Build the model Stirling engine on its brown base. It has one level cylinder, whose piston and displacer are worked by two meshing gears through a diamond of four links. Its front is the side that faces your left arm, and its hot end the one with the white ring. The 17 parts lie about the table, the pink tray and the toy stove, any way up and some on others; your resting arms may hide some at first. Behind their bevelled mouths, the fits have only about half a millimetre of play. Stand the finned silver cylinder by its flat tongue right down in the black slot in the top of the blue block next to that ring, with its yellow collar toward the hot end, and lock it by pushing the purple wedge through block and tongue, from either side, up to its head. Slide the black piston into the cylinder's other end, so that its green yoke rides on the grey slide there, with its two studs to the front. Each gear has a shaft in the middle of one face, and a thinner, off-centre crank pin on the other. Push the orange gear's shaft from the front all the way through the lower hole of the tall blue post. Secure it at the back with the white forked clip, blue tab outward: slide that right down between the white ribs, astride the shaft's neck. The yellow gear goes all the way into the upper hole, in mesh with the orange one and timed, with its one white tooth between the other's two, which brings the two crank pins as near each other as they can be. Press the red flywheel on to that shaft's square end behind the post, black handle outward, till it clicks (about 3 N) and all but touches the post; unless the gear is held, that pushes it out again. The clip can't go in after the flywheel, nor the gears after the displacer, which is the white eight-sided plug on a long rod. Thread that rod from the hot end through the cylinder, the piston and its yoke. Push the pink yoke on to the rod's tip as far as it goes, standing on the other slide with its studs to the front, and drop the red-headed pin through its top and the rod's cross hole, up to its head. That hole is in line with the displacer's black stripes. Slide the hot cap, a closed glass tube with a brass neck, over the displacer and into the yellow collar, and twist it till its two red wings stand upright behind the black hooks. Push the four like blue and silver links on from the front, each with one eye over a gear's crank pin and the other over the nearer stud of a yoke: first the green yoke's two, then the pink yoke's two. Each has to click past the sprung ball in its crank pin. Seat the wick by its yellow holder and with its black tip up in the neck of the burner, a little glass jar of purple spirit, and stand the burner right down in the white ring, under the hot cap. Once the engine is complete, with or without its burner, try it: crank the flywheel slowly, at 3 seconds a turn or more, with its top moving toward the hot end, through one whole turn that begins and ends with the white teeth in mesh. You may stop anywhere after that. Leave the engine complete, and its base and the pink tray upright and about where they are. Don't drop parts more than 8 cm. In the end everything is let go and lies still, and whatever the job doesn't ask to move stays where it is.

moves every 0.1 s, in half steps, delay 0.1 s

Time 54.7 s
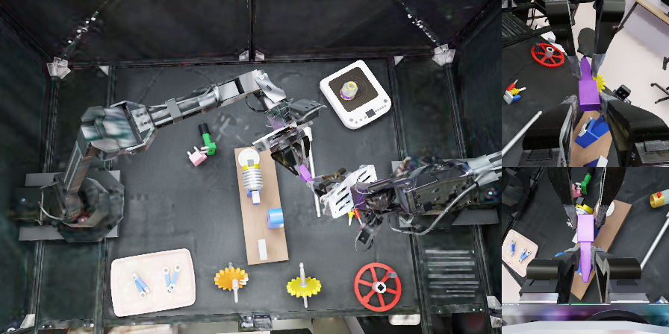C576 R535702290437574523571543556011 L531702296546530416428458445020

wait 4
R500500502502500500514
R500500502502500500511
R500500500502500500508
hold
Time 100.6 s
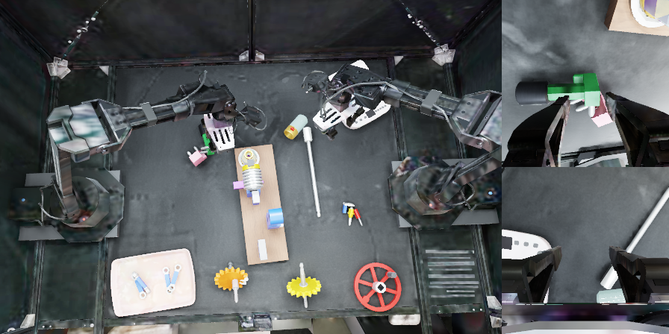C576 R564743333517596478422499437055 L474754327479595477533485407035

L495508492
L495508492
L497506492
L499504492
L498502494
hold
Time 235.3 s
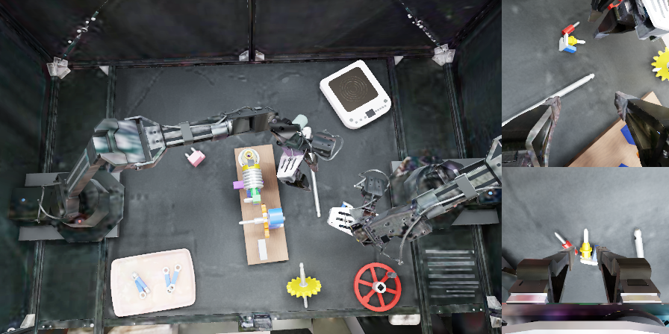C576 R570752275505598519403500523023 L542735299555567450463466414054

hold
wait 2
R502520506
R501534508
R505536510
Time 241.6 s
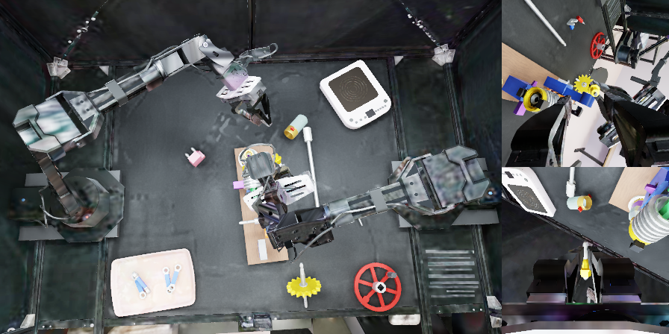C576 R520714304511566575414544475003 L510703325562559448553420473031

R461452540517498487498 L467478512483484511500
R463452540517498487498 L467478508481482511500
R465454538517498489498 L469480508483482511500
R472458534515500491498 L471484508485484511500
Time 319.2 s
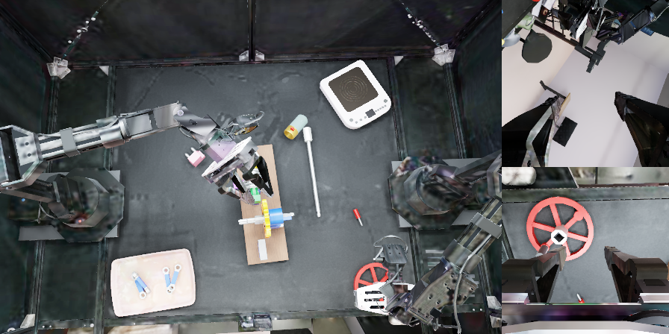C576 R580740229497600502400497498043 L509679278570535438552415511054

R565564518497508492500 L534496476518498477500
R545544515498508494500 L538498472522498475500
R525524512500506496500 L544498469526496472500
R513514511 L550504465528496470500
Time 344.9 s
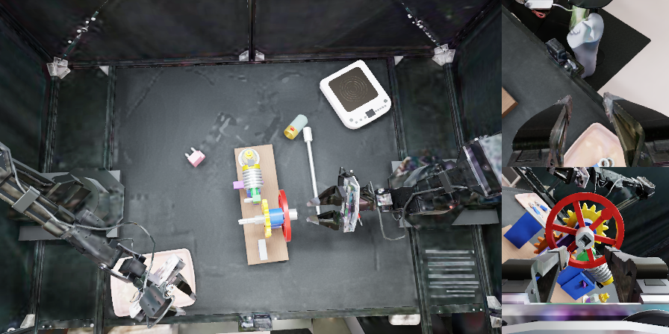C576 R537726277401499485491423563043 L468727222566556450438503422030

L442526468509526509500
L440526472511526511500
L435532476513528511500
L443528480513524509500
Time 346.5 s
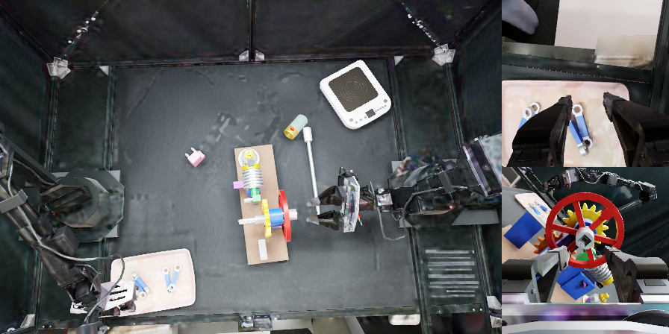C576 R537726277401499485491423563043 L426746218526587457404518479030

L477526543535522482500
L487522543533520480500
L497516540532520474500
L503512538532518472500
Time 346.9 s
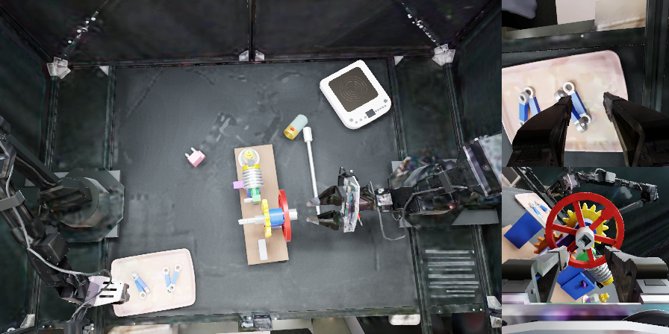C576 R537726277401499486491423563043 L422750225531591472405531498030

L504508526521510481500
L511506521517510479500
L517504519518510475500
L513504517515508479500
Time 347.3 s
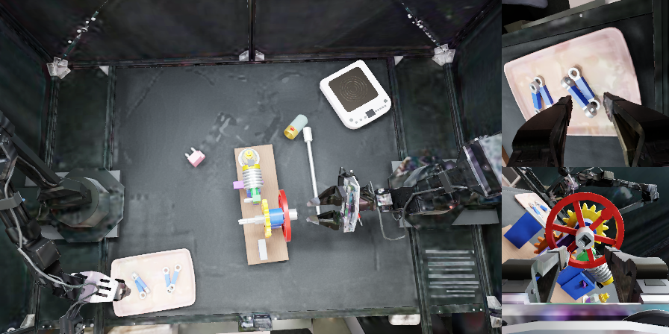C576 R537726277401499486491423563043 L423750229541589479411544511030

L515506511513506483500
L519506509509506483500
L520508507509506483500
L518510505509506483500
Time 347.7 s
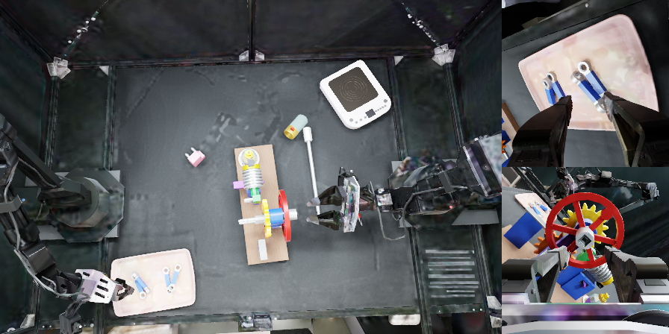C576 R537726277401499486491423563043 L426750230550584482418553519030

L514510507507504486500
L508508505505502492500
L506506506
L504506506
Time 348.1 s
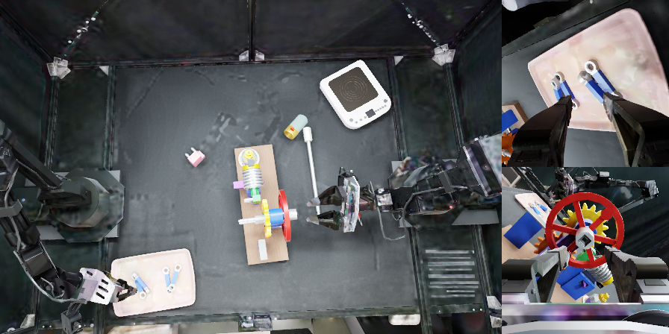C576 R537726277401499486491423563043 L428751230555581481422558524030

L502506506
L502506506
L502504504
L502502504
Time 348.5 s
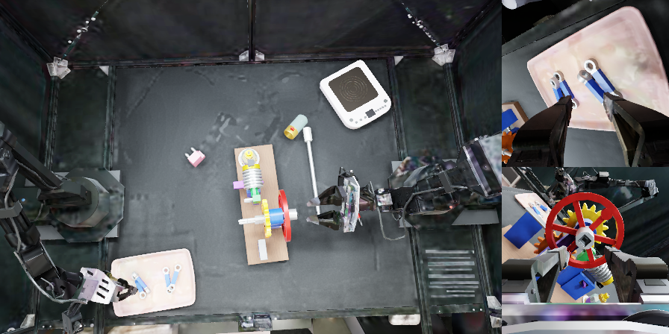C576 R537726277401499486491423563043 L428751230556581482422558524030

hold
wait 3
L502490506505488508506
L501478508511476515506
L506474502513470523500
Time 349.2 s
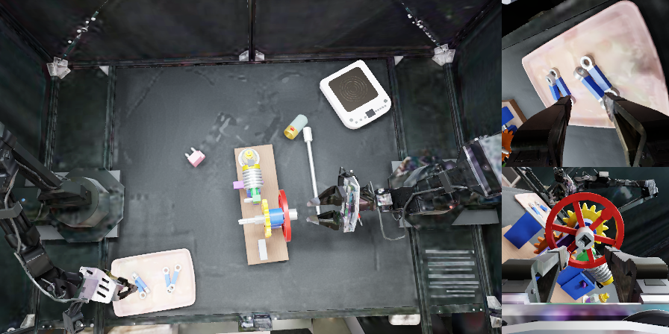C576 R537726277401499486492423563043 L427751232554583487420555523033

L508482497510470529500
L509490491508470533500
L509494485506472534500
L510496477502476536500
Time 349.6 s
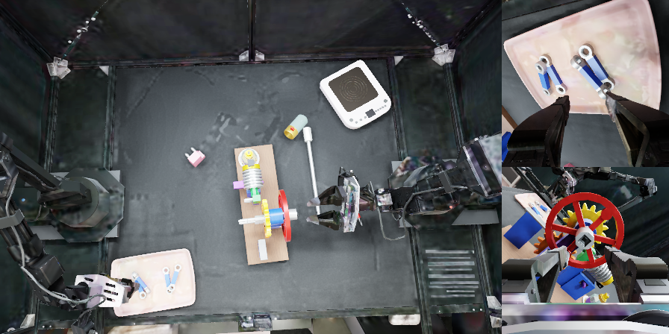C576 R537726277401499486492423563043 L428749233540592503409539512035

L510498471498478538500
L514500463491478540500
L519502457487480539500
L521520461488484531500
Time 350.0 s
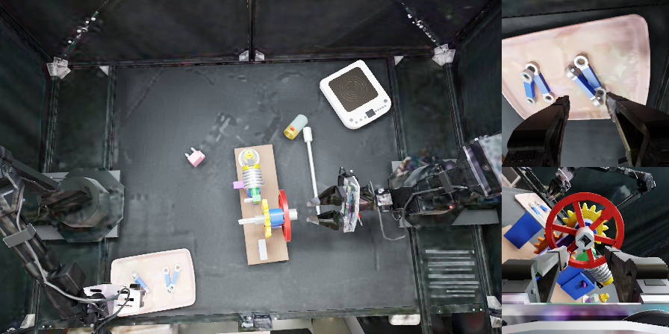C576 R537726277401499486492423563043 L429751229516598507401516500035

L520532467489488521500
L516526475489494511500
L513522481492498503500
L511522485494500500500
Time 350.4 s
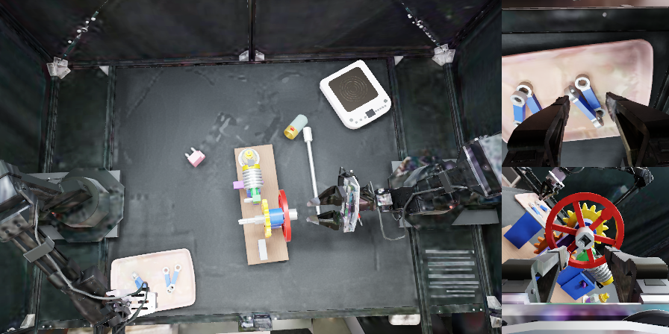C576 R537726277401499486492423563043 L431757226503600504400503493035

L509520489
L509516493
L506514496
L504514498
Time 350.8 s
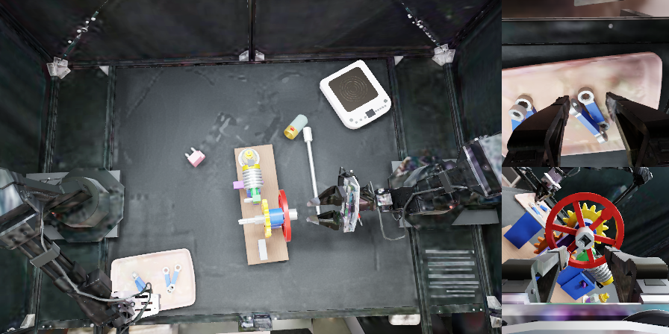C576 R537726277401499486492423563043 L432761224503600503400503493035

L504514498
L504512498
L504512498
L506506498
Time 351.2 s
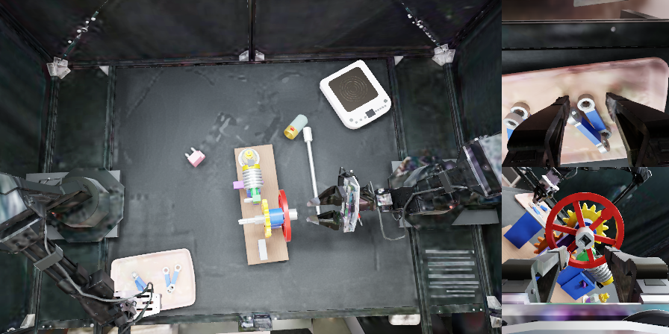C576 R537726277401499486491423563043 L432764224503600503400503493035

L506504498
L506502498
L506502498
L504502498
L504502498
L506502498
L504502498
L504502498496500500464
L504502498496500500464
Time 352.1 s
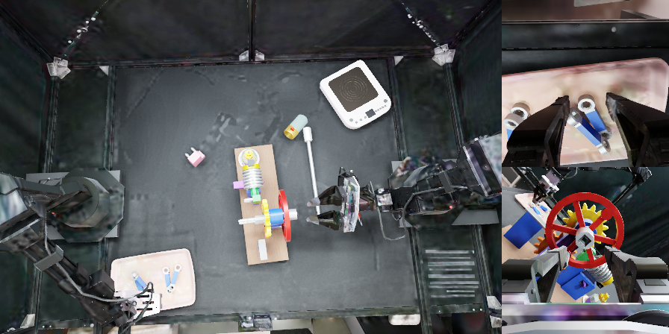C576 R537726277401499486491423563043 L432764224503600503400503492029

L506502498498500500477
L506502500498502498483
L506504502500502500483
L508502501498500498483
L506502502
L506502500
L506502500
L506502500
L506502500
L506502500
L506502500
L506502500
R514458505511508509484 L506474500
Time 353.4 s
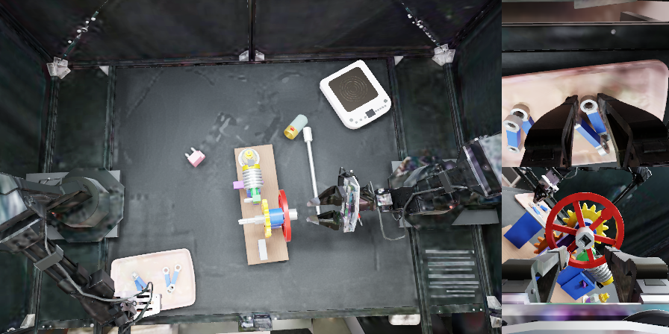C576 R537726277401499486491423563043 L432764224503600502400503492017

R530416508521516517484 L506446500
R530402504519518519491 L515438487490504497490
R524412504511520515500 L528442468478508495490
R516428503509520511500 L533452460474510492490
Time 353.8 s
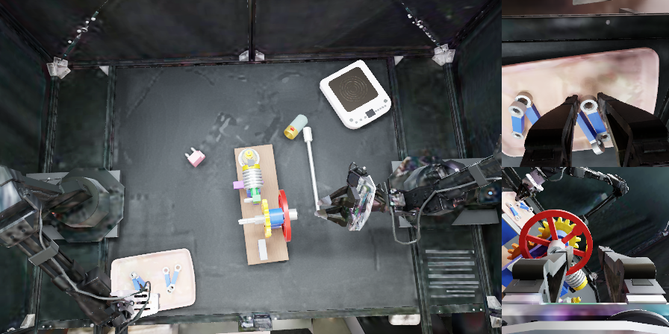C576 R541712278401490494505416554028 L432759224502600502400502494017

R503426492505520508500 L539456452471512488490
R491420481504522506500 L548458445467514486490
R489434479500516504500 L543462451471512486490
R484440467500518498500 L549460453469508484490
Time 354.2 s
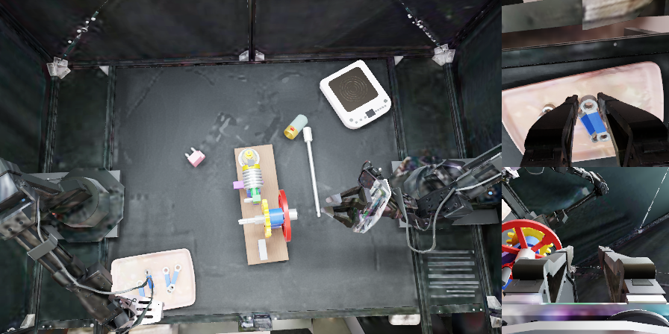C576 R542700277401485506516414548028 L437754218506599488400506502017

R475440458504524494500 L553456449467510480490
R479446455502518494500 L549460455471510480490
R476460444507520488500 L557454458472510476490
R470466438511526483500 L565448456468510472490
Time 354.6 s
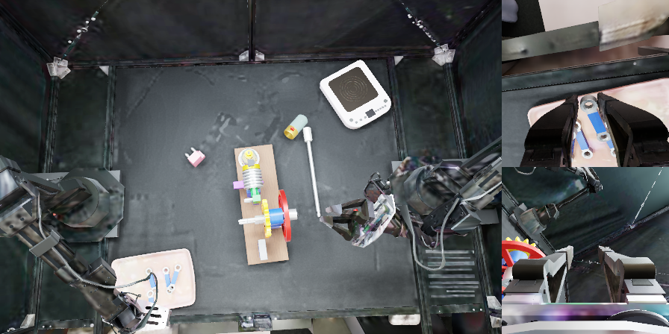C576 R540691271402488518518411542028 L443751212513596474401515507017

R476474442507518486500 L557452464474506476490
R476486442509518485500 L562448468474504474490
R472496436513522479500 L572440465472506468490
R479496449509516487500 L560446474478502472490
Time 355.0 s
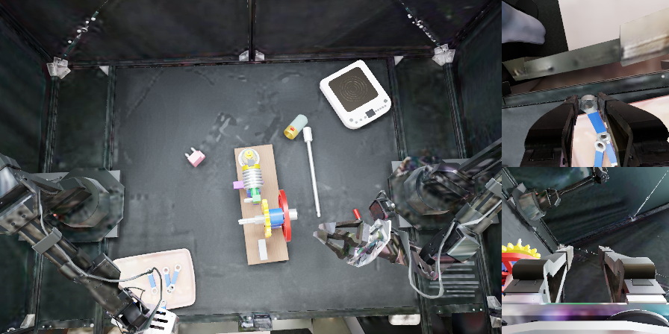C576 R535688262405497531513407533028 L451747207523589461405529510017

R473504448509514485500 L563444480478500470490
R464512445515518481500 L572436479476504464490
R471508456511514485500 L561442484482502471490
R457510481507510490500 L561444492484496473490
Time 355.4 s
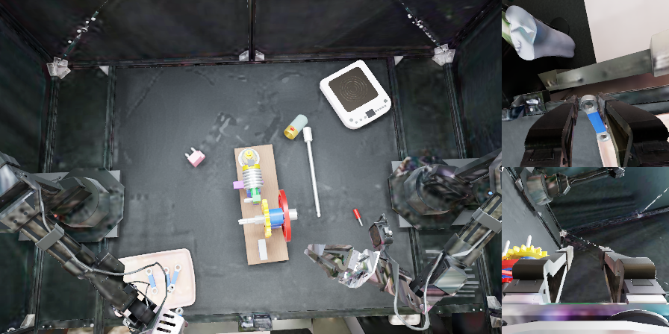C576 R531691254409505541505403523028 L461742204535580452411545509017

R438514498507510490500 L561440494484498469490
R431514508509510491500 L563436494484498467490
R453502507504506496500 L572432503484494463490
R478492499 L578426507487492459490
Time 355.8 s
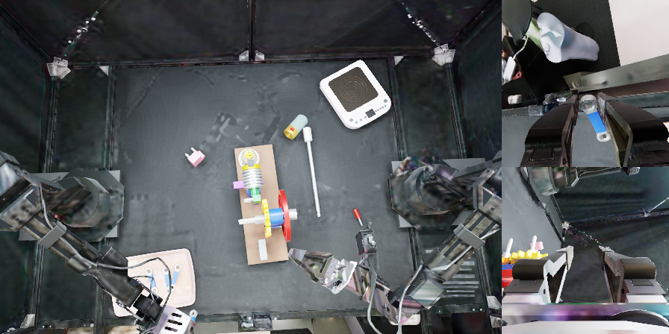C576 R523695253412509547499401517028 L469736204547571447419558507017

R490488493 L564436508488494467490
R492486493 L563434514490492467490
R494484494 L569426519491492461490
R494484496 L561432518492492465490
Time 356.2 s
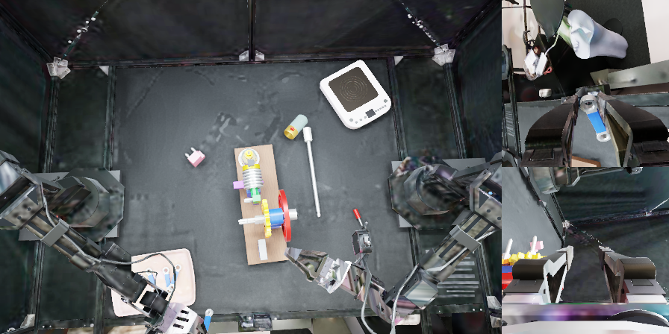C576 R521696254412509548499401517028 L479730206560560447430572503017

R494490496 L561430524494490466490
R496492498 L562426530497488462490
R498494500 L554432528496488468490
L554430536496486468490
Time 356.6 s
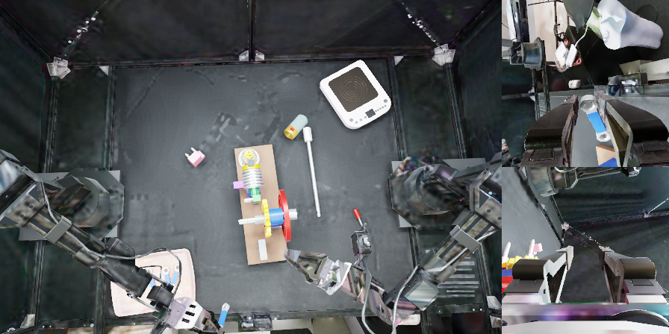C576 R521694253412509547500402517028 L488724210572549450445583501017

L557426542498484464490
L550434537498486468490
L547434543500482468490
L549432551504480466490
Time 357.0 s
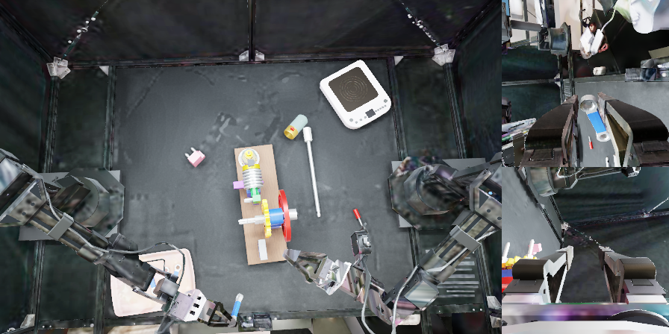C576 R520694253412508547500402517028 L495717216582537456459591500017

L541440547502482472490
L541440553504482472490
L542434561508478468490
L533442550506482474490
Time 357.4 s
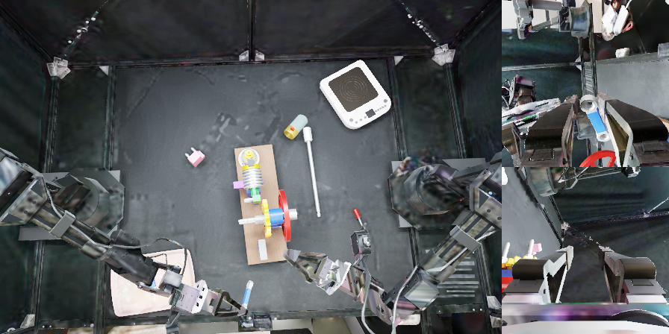C576 R520694253412508547500402517028 L501711224590526466473596502017

L530442556506478474490
L532438564510476473490
L527444554506480476490
L522446558505478478490
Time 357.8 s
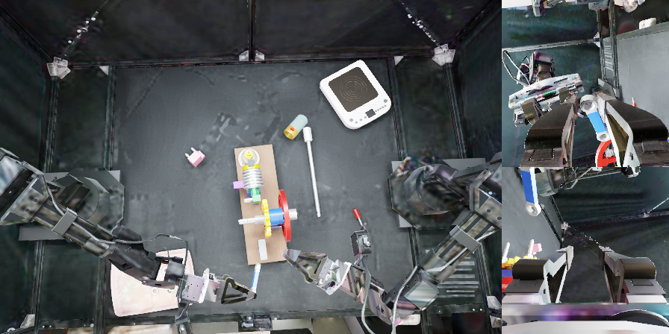C576 R520694253412508547500401517028 L506705233596516478485599507017

L520446557507478478490
L518448555509478479490
L513456543505484482490
L510458537503488486490
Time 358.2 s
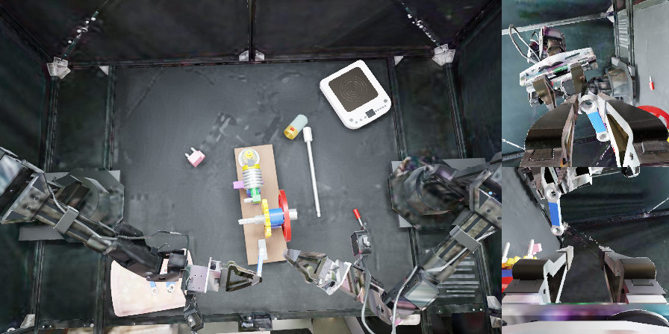C576 R520694253412508547500401517028 L509701241599509489493599512017

L508464535505488488490
L508464535505486488490
L506462530503488488490
L506464528501490488490
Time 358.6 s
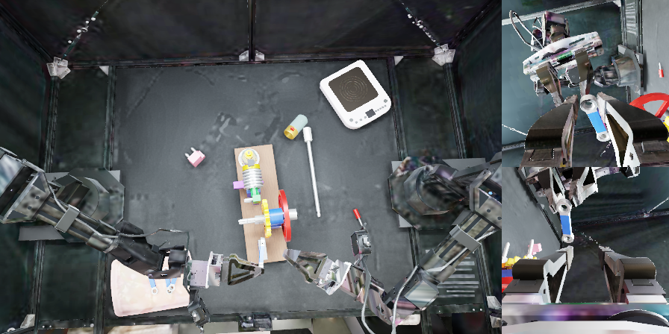C576 R520694253412508547500402517028 L510699245600505495496599516017

L506464528503490488490
L504464528503490488490
L504468528503490490490
L505472522501492492490
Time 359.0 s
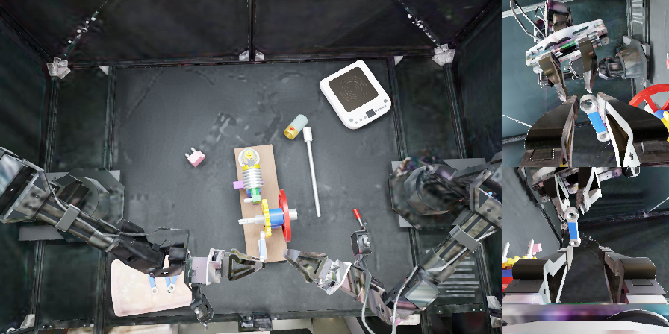C576 R520694253412508547500402517028 L510697248600502499498598518017

L503474516501494492490
L503474512498496494490
L501474510498496494490
L503476512498496494490
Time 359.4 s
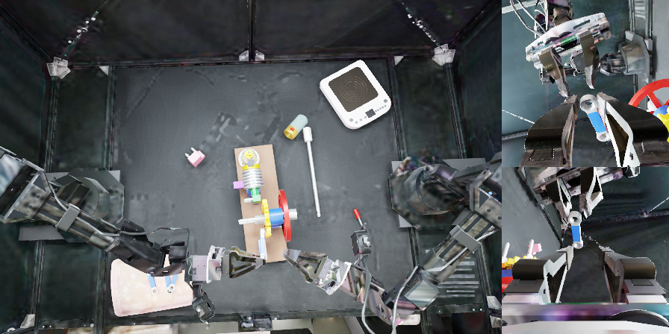C576 R520694253412508547500402517028 L510697249600501501499598519017

L501476508498498494490
L501476508498498494490
L502480504
L502488502
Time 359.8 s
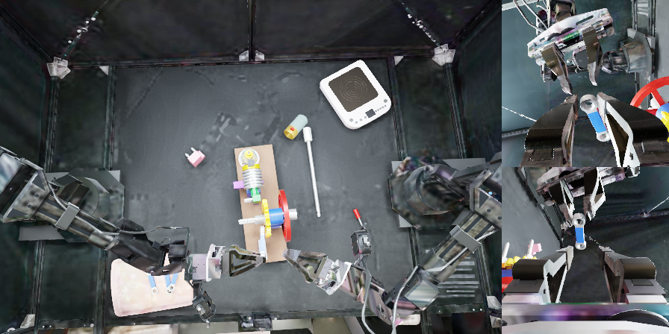C576 R520694253412508547500402517028 L511695250600500502500598518017

L502492502
L500498502
hold
hold
